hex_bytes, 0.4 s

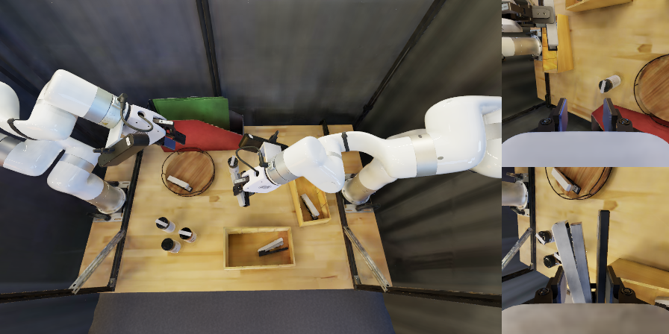R -29 700 247, -59 81 -4, 80 59 12, 40. L -224 592 364, 61 79 3, -79 61 -3, 41. Camera 1002, 0 90 43, 100 0 0

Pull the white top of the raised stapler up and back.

AFF40A988A868488BCFFF800800800800800800871
